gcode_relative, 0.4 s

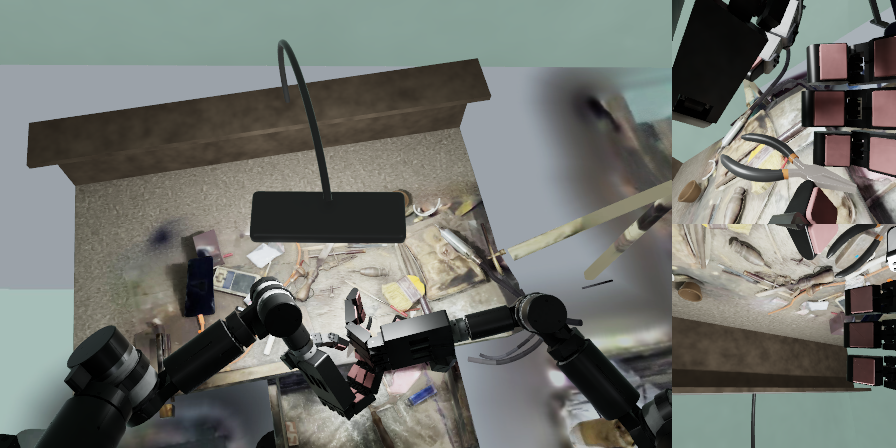R 419 -67 213, -3 42 -91, 36 85 39, 62, tips -26 91 162, -22 155 181, -26 177 156, -24 196 129. L 364 -11 119, 33 -2 -94, 42 90 12, 14, tips -22 -100 155, -34 -123 142, -40 -130 108, -40 -150 84. Camera 42 24 1452, 43 1 -90, 1 -100 -1

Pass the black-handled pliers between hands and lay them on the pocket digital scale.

T1 G91 G1 X0.4 Y-4.0 Z4.8 A0.0 B0.0 C0.0 S61.2
T2 G91 G1 X0.0 Y0.0 Z0.0 A0.0 B0.0 C0.0 S13.8
